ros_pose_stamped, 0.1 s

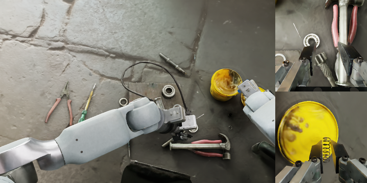R 644 -362 35, 49 -26 -83, 60 -60 54, 14. L 433 -114 88, 20 -54 -82, -95 -32 -2, 34. Camera 109 -4 1187, 36 9 -93, 24 -97 0
right_pose: {position: {x: 0.6444, y: -0.3616, z: 0.0352}, orientation: {x: 0.875, y: 0.389, z: 0.179, w: 0.226}}
right_gripper: {position: 0.0143}
left_pose: {position: {x: 0.4334, y: -0.1144, z: 0.0881}, orientation: {x: 0.774, y: -0.557, z: 0.250, w: 0.169}}
left_gripper: {position: 0.0344}

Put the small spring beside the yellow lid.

right_pose: {position: {x: 0.6482, y: -0.3618, z: 0.0293}, orientation: {x: 0.875, y: 0.389, z: 0.182, w: 0.226}}
right_gripper: {position: 0.0000}
left_pose: {position: {x: 0.4240, y: -0.1296, z: 0.0836}, orientation: {x: 0.755, y: -0.583, z: 0.240, w: 0.179}}
left_gripper: {position: 0.0394}
